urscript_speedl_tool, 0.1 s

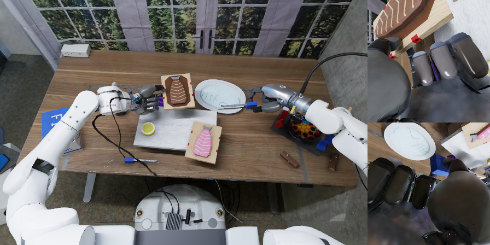R 267 746 510, -49 87 5, -4 4 -100, 13, tips -51 -149 233, -51 -172 233, -25 -143 134, -4 -144 128, 9 -151 122. L -65 790 605, 96 9 28, -9 100 -3, 8, tips -76 150 218, -74 165 219, -40 140 131, -21 144 128, -4 149 121. Camera 986, 1 86 50, 100 -1 0

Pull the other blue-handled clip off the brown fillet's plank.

speedl(in_tool([0.073, 0.125, -0.015, 0.03, -0.02, -0.02]), a=5) # right
rq_move(234) # right
set_thumb([0.000, 0.000, 0.000]) # right
set_index([0.000, 0.000, 0.000]) # right
set_middle([0.000, 0.000, 0.000]) # right
set_ring([0.000, 0.000, 0.000]) # right
set_little([0.000, 0.000, 0.000]) # right
speedl(in_tool([0.000, 0.000, 0.000, 0.00, 0.00, 0.00]), a=5) # left
rq_move(255) # left
set_thumb([0.000, 0.000, 0.000]) # left
set_index([0.000, 0.000, 0.000]) # left
set_middle([0.000, 0.000, 0.000]) # left
set_ring([0.000, 0.000, 0.000]) # left
set_little([0.000, 0.000, 0.000]) # left
